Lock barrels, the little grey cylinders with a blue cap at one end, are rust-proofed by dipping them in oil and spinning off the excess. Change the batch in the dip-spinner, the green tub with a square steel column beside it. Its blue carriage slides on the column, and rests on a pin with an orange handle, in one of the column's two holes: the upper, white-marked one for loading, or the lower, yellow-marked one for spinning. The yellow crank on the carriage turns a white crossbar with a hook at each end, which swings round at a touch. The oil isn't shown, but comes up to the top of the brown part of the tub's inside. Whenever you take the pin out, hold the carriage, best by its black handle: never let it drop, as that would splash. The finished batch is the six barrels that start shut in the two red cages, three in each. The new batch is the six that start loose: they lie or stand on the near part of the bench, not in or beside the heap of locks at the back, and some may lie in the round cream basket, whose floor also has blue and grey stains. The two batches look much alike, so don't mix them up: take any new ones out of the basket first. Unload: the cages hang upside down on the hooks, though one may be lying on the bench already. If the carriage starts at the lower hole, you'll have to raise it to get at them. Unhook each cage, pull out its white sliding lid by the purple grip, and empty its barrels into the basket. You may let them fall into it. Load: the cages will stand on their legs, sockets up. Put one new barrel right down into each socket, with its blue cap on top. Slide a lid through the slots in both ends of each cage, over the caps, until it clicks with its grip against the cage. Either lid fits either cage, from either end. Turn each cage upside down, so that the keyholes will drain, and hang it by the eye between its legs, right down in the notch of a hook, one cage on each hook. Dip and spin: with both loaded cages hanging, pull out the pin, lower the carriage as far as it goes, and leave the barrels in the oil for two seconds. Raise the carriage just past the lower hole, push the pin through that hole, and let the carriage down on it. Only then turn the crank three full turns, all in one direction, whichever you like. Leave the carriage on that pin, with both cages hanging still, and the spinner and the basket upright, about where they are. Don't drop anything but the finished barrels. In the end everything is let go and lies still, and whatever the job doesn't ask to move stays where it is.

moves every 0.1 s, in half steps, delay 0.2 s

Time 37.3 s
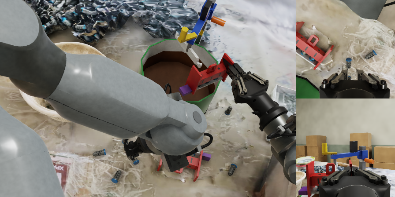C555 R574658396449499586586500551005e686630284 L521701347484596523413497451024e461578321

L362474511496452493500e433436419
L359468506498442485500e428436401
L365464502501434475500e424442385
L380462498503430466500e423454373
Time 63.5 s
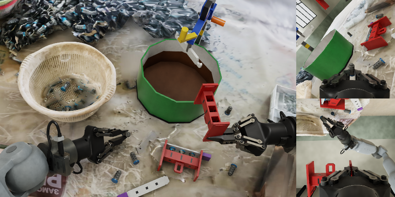C555 R558660340401500488512500401005e686617291 L520702362576537553512573432014e425649245

L503500497570534548490
L501504496569534550490
L501504496569534550490
L501504498569534550490
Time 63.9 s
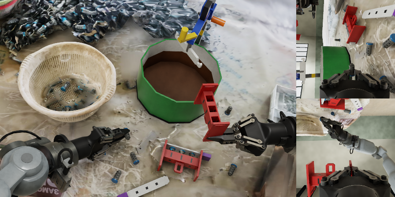C555 R558660340401500488512500401005e686617291 L520701362576537554468593481014e424648245

L498504499538518527490
L500504500509504507490
hold
hold
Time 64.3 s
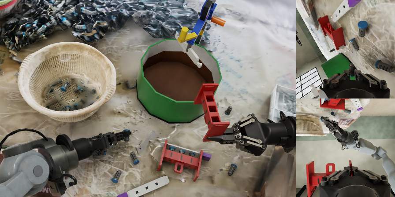C555 R558660340401500488512500401005e686617291 L521701362576537554445581522014e424647246

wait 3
L502492509504500499490e504506501
L515464527518500495490e510518507
L533426546536502489490e522536512
L549392555554504486490e532552519
L558364552567506483490e543562524
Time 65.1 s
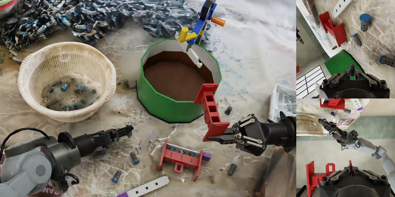C555 R558660340401500488512500401005e686617291 L523696366577530557447579530014e426650247

L566350533575510484490e552568529
L569348507579514485490e559568533
L570358480580516487490e563564536
L569380461577516492490e565558537
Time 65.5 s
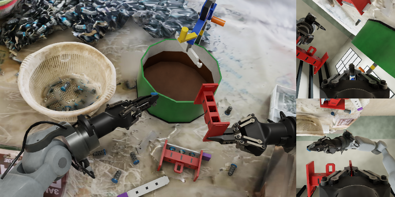C555 R558660340401500488512500401005e686617291 L537668373582491557458559569014e435662252

L564408449569516496490e561550534
L554434447560514500490e554540530
L541460455546510500490e542528522
L524480473527506501490e525516513
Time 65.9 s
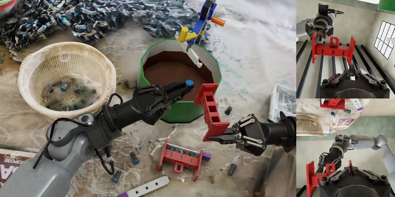C555 R558660340401500488512500401005e686617291 L551645364587463533471515595014e447673258

L508494492510502501490e511506505
hold
hold
hold
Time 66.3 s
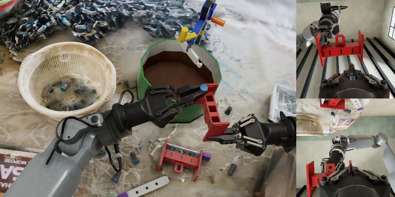C555 R558660340401500488512500401005e686617291 L556641359588458523474498597014e452676261

hold
L508502502499500504490
L515506504
L518504503498500506490
L518506503498500506490
L514502502500500506490
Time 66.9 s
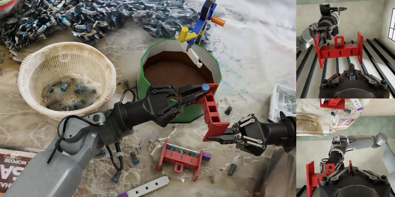C555 R558660340401500488512500401005e686617291 L557641359589460523474498597014e452676262

L514504502
L514502502499500504490
L512504501
L511502499499500504490
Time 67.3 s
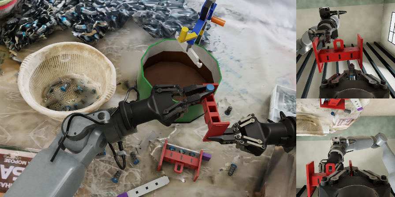C555 R558660340401500488512500401005e686617291 L560642360590464523474498597014e452676263

L510502501
L509504498
L506508500
L504508501
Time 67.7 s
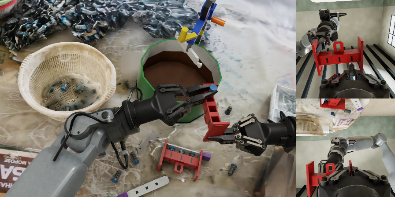C555 R558660340401500488512500401005e686617291 L562643361591466524474498596014e452676264

L502510501
L502510499
L502512499
L501514498
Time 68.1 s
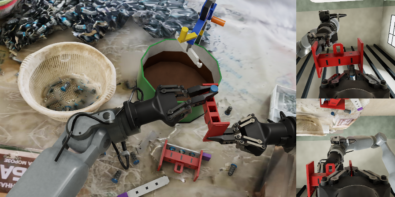C555 R558660340401500488512500401005e686617291 L562644361591466524474497596014e453677264

L501514498
L502514499
L502508499
L501506498
